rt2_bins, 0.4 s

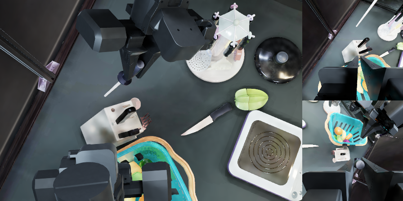R 211 -49 297, 1 71 -71, 65 53 54, 12. L 203 85 236, 27 -53 -80, -89 -45 0, 5. Camera 144 57 796, 5 -15 -99, -92 -38 1

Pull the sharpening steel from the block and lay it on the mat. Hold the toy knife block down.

0 153 102 77 78 144 82 255 128 128 128 130 129 129 242
